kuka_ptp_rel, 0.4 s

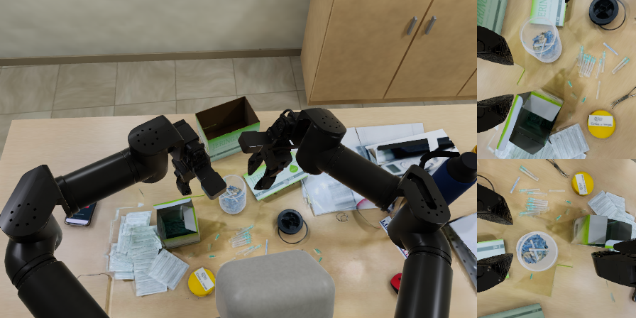R joints -82 -23 81 -78 -16 30 76, 505 12 175, -14 39 -91, 93 36 1, 43. L joints -103 48 -104 -102 3 3 -81, 468 169 202, 1 -1 -100, -61 80 -1, 44. Camera 2 36 1196, 49 2 -87, 2 -100 -1

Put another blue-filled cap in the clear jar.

R: PTP_REL {A1 1.01, A2 -6.37, A3 -0.81, A4 -3.85, A5 2.60, A6 -3.68, A7 3.16}
R: GRIP(43.8)
L: PTP_REL {A1 1.81, A2 -3.22, A3 -0.82, A4 -4.71, A5 -1.31, A6 4.92, A7 2.03}
L: GRIP(43.9)
